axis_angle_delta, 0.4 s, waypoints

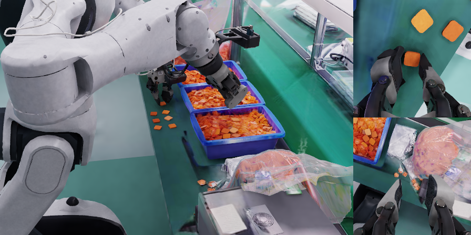R 380 -283 300, 54 21 -82, 36 -93 0, 36. L 282 242 18, 10 -27 -96, -93 -36 1, 19. Camera 107 -1176 787, 14 85 -51, 99 -16 0

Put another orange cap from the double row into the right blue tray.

right position: 0.0 0.0 0.0; rotation: -0.19 0.80 -0.57 0.1; gripper: 3.7
left position: 2.5 -10.4 9.2; rotation: -0.62 -0.74 -0.25 1.5; gripper: 0.0
